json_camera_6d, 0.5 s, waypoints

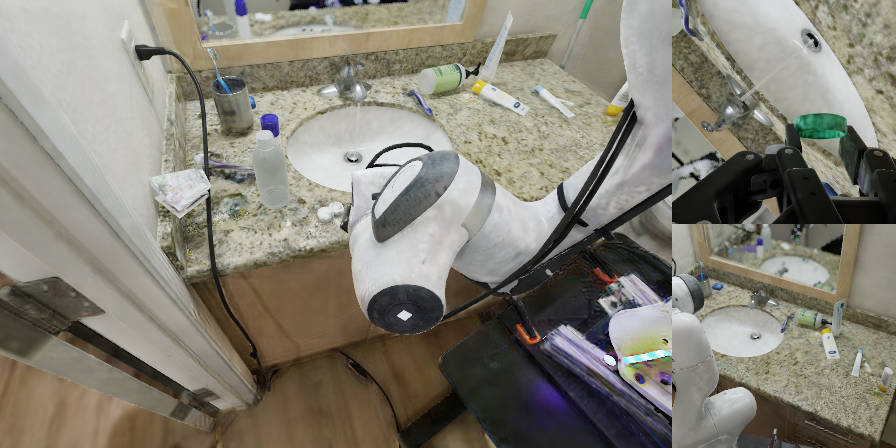R 58 -70 602, -1 -44 90, -64 69 34, 32. Camera 509, 3 -61 -79
{"arm": {"position": [0.058, -0.070, 0.602], "rotation": [0.771, 0.568, 0.289, -0.637, 0.694, 0.335], "gripper": 0.032}}

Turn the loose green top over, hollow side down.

{"arm": {"position": [0.064, -0.070, 0.600], "rotation": [0.886, -0.428, -0.179, 0.464, 0.799, 0.384], "gripper": 0.000}}
